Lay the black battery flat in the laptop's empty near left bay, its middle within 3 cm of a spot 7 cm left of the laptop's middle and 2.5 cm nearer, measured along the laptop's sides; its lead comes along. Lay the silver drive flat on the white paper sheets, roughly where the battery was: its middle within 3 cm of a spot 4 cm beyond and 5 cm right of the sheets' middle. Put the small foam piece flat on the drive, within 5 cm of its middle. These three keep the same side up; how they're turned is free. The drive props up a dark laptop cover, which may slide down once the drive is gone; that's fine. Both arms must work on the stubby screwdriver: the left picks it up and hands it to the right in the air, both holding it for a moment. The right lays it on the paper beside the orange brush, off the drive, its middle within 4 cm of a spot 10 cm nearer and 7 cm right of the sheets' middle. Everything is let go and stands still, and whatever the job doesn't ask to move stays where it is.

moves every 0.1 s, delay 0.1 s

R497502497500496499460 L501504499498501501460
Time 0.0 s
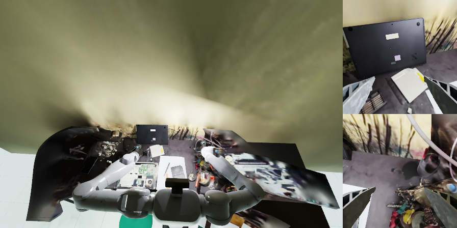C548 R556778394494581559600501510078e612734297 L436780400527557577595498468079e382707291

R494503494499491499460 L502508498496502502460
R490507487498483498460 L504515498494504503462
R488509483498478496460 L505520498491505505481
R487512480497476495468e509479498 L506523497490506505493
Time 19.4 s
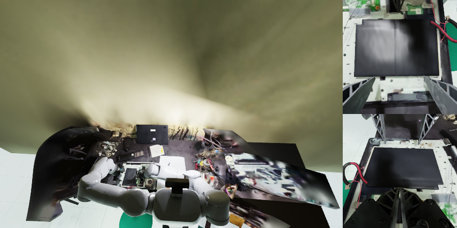C548 R416822349429571504506501600000e534757322 L385822352527596497492499400078e384706301

R539477516490511504500 L475485522504508509500
R551481518484514505500 L468491528505512512500
R561487521481517504500 L463495532505514515500
R562487521481518505500 L462496533505514516500
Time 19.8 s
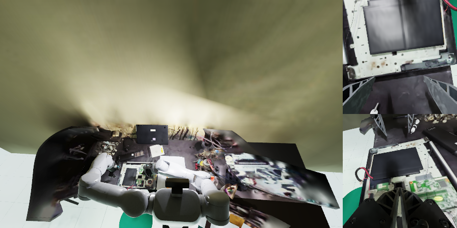C548 R431812354425566503521520596000e551760321 L373817361512599500478503403078e384704303

R562488520481518505500e555504484 L461498531504515516500
R563489520481518505500e552499484 L461498530504515515500
R564488522482517504500 L463500528503514514500
R564488521482517504500 L465503526503512514500
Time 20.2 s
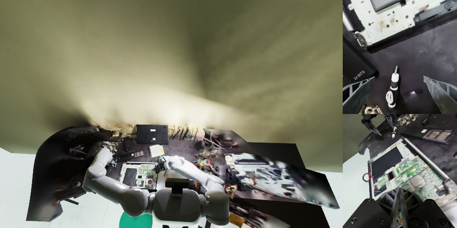C548 R455805360420560504540548578000e571762313 L357816375491599508457503410078e388705313

R559488519483517504500 L477511517502508510500e508514516
R555490517484516504500e537489484 L487517508500505506500e508516513
R538494512489510503500e529486495 L495515502
R527498510495506500500 L498510500
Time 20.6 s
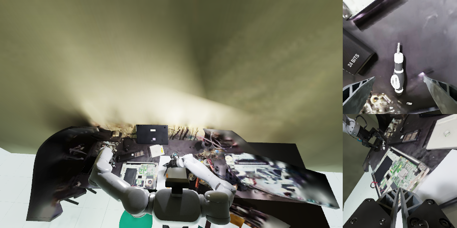C548 R476800366417555508550569553000e584760305 L349821382480597513447500415078e392709320

R511497505498503500500 L499504500
R505499502e505496502
Re503496503
R502499501
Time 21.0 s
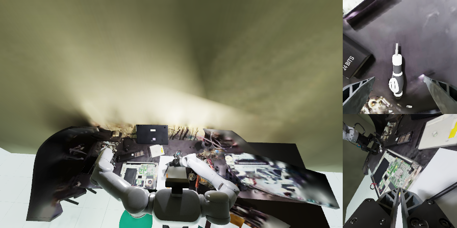C548 R481800367417555509552570549000e588758305 L348822382480597512447499416078e393710321

hold
hold
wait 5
L503503500500499500460
L505506500500499500460
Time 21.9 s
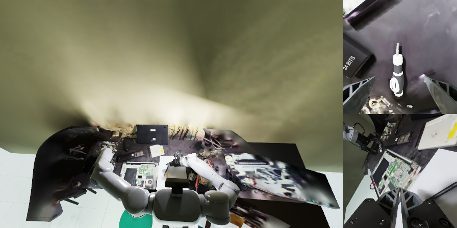C548 R481799368417555510552570549000e588758305 L348822382479597513447500415071e393711321

L507513499500500499470
L505517499500500499490
L501514498
L500509499
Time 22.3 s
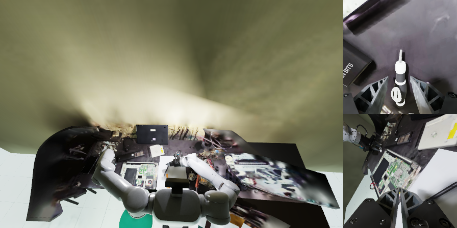C548 R481799368417555510552570549000e588758305 L350827382480597513448500415035e394713322

L500504500
hold
hold
hold
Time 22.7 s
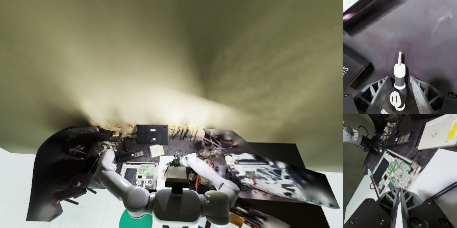C548 R481799368417555510552570549000e588758305 L350828382480597512448500415035e395714323

R500500500500500500540 L501501500500500500474
R500500500500500500540 L501500500500500500474
R500500500500500500537 L501500500500500500487
R500500500500500500517 L500500500500500500491
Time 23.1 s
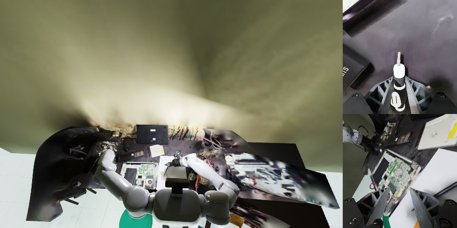C548 R481799368417555510552570549037e588758305 L350828382480597513448500415019e395714323

R500500500500500500505 L500500499500500500491
L500500499500500500491
hold
hold
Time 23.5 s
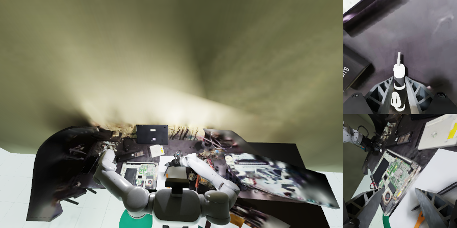C548 R481799368417555510552570549048e589757305 L350828382480597513448500415019e394714323

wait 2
L500493500
Re506491508 L500486500
Re507490510 L503475501500497499490
R503501501 L507468501500495498490
L521474504500489495490
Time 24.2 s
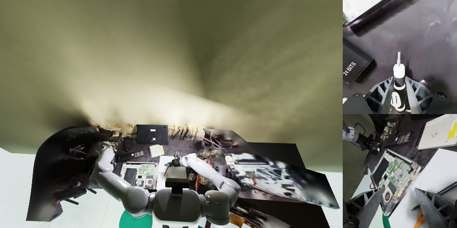C548 R481799368417555510552570549048e590756307 L351822381480597510450499414019e392710320

L533484504499482492490
L543491504498480490490
Re505491509 L545494503497478490490
Re505490509 L546496503497477490490
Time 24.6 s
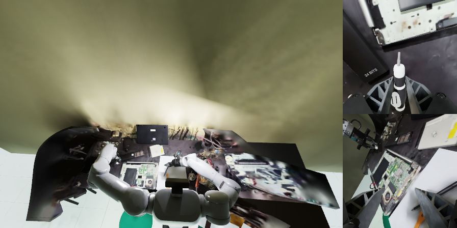C548 R481799367417554509552570549048e590755307 L365816380490599502475500403019e391706318

R502501502 L547496504497478490490
L547496502496477489490
L546497501496477489490
L545497501497478490490
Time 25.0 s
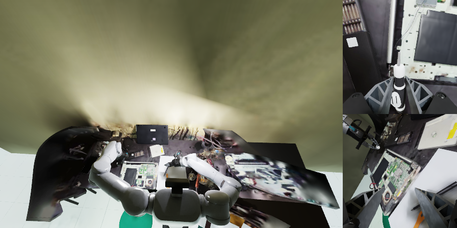C548 R481799368417555510552570549048e591753309 L384814380506600496511495401019e392705320

L546497501497478490490
Re503493506 L546496500496477489490
Re503493506 L545497499496477489490
L545497500496477490490e495508491
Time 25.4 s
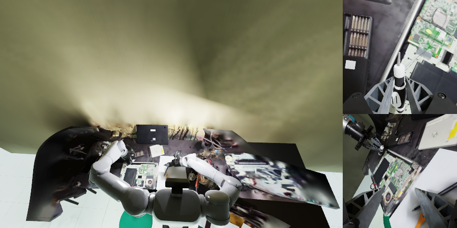C548 R481799368417555509552570549048e592752310 L404812379523597495543485411019e391706319

L545497499496477490490e495509489
L546497500497477489490
L545497498496477489490
L545497498496477489490
